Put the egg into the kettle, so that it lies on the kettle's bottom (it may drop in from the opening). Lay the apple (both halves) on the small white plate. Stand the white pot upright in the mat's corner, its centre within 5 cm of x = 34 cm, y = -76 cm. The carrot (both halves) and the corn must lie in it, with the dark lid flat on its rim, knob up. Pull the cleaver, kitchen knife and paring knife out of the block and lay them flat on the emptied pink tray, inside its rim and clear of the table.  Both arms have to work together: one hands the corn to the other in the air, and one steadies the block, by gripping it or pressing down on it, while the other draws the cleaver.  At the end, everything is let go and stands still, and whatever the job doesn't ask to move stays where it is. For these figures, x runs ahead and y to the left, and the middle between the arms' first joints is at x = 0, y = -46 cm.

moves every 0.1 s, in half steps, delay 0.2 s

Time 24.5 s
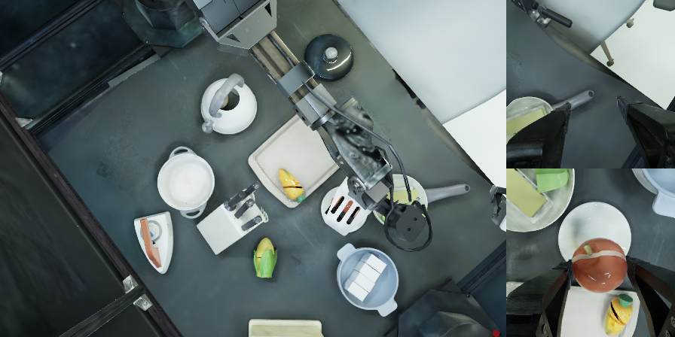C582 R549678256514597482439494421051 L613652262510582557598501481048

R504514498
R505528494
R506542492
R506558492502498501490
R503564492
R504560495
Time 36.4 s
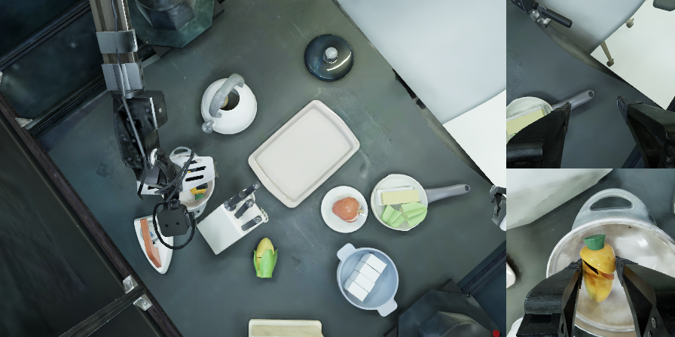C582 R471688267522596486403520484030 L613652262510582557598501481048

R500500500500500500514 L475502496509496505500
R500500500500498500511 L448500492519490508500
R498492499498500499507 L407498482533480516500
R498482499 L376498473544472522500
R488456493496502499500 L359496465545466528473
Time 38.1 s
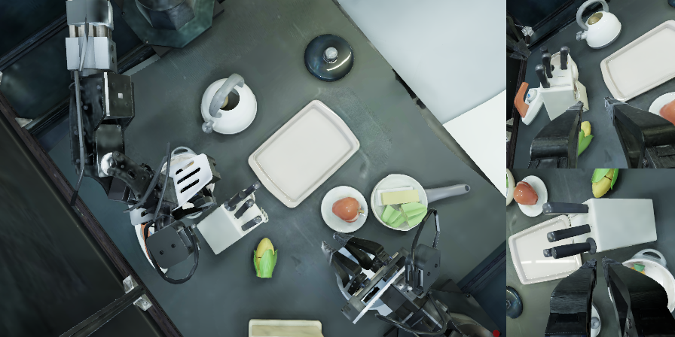C582 R486649253554582479421540454004 L527651241435536567574549546021

R519514479493498492500 L392504504507502508500
R506504489495500496500 L430506524503502505500
R502500497 L453504527
R502494497 L475498516
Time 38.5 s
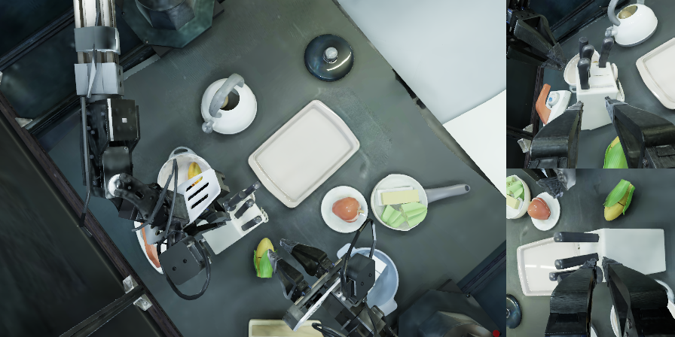C582 R490652249559578478425542449004 L508653241433531568572551547021

R501494498 L490494513
R501494498 L495492506
R501494498 L498492506
R501496498 L499492504
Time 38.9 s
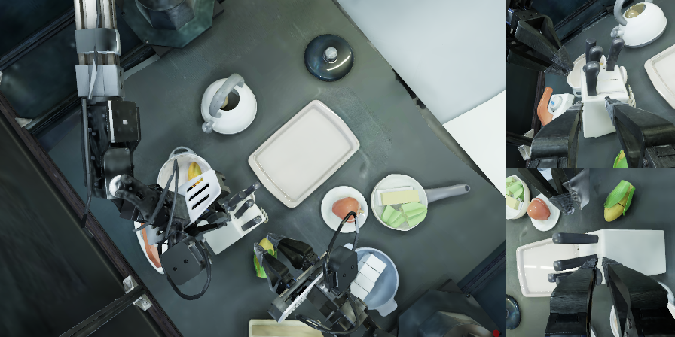C582 R491652249559577478425542449004 L505654242433531567571551548021

R500496500 L499492504
L499494504
L499494504
hold
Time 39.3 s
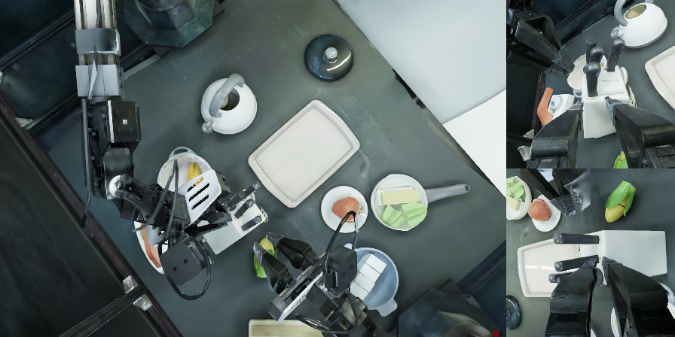C582 R491652249559577478425542449004 L505654242433530567571551548021

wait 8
R501512498
R502526497
R502534497500498497500 L488504516
R503540500 L472510532503498500500
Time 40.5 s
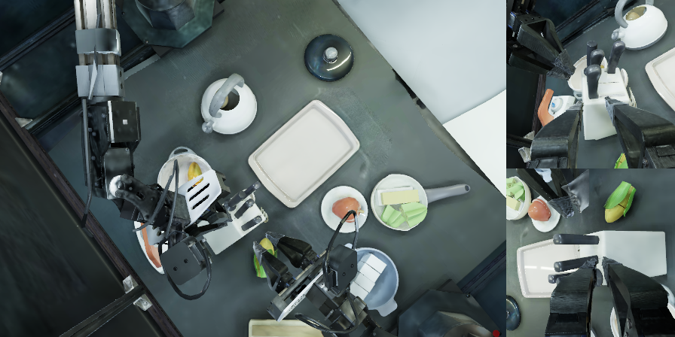C582 R491653249559577477425542448004 L505653243433530568571551549021

R500544500 L466518540
R500542500 L466520540
R500530500 L477514523
R499522502 L488508509
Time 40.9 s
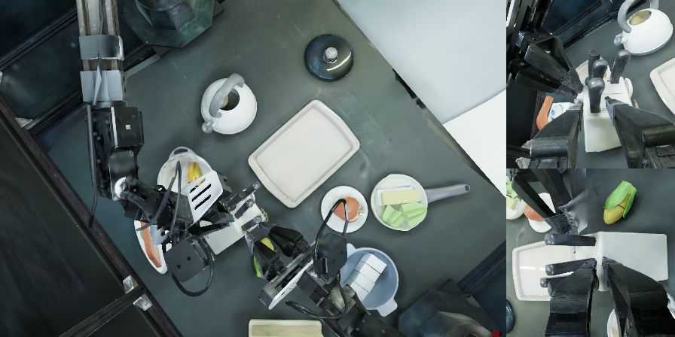C582 R491657249561576476427542447004 L500654249432528568571551549021

R500518503 L496506499
R500516503 L497506498
R499516502 L498508499
R500516500 L498508499
